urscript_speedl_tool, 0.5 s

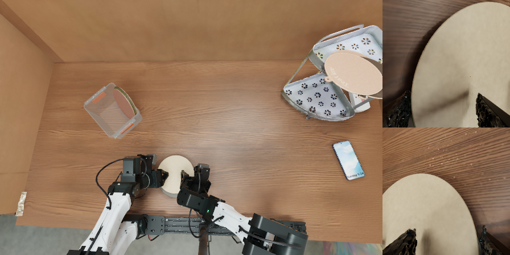R -65 912 53, -34 67 66, 88 48 -4, 52. L -187 912 48, 43 87 24, 90 -45 -1, 55. Camera 945, -6 96 27, 100 6 0

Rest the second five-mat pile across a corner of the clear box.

speedl(in_tool([0.041, -0.057, -0.049, 0.03, -0.03, 0.01]), a=5) # right
rq_move(114) # right
speedl(in_tool([0.024, 0.041, -0.067, -0.04, 0.01, 0.03]), a=5) # left
rq_move(106) # left
